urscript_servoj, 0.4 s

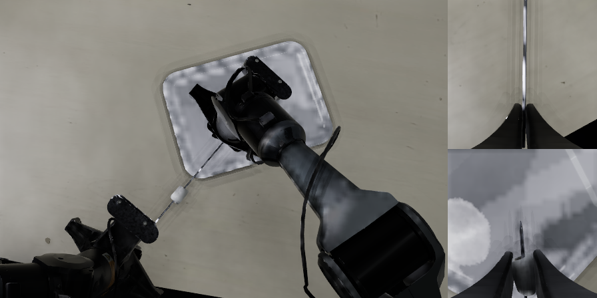R joints 44 121 -82 3 50 73, 305 -1 43, 10 7 -99, -51 -86 -11, 15. L joints -77 75 -22 22 32 -64, 94 119 44, 25 -14 -96, -50 -86 0, 1. Camera 70 -27 888, 24 4 -97, 16 -99 0
servoj([0.7613, 2.1039, -1.4342, 0.0595, 0.8810, 1.2669]) # right
rq_move(215) # right
servoj([-1.3361, 1.3165, -0.3787, 0.3788, 0.5530, -1.1226]) # left
rq_move(251) # left

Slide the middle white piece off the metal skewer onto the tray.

servoj([0.5699, 2.2183, -1.6261, 0.0475, 0.9646, 1.0777]) # right
rq_move(255) # right
servoj([-1.3390, 1.3199, -0.3794, 0.3727, 0.5519, -1.1144]) # left
rq_move(255) # left
